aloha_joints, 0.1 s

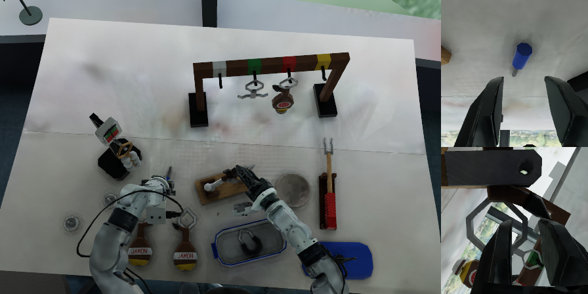R joints -45 -34 38 12 -69 -8 5, 413 -18 115, 77 61 -18, -16 46 87, 24. L joints -75 56 -59 27 66 -57 -37, 380 195 55, 43 1 -90, 0 100 1, 36. Camera 73 27 1132, 37 1 -93, 6 -100 1
[-1.311, 0.983, -1.035, 0.469, 1.157, -0.987, -0.644, 0.43, -0.782, -0.590, 0.657, 0.210, -1.198, -0.142, 0.081, 0.30]

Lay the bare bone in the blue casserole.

[-1.308, 0.983, -1.031, 0.471, 1.154, -0.989, -0.639, 0.43, -0.785, -0.589, 0.659, 0.215, -1.205, -0.139, 0.072, 0.00]
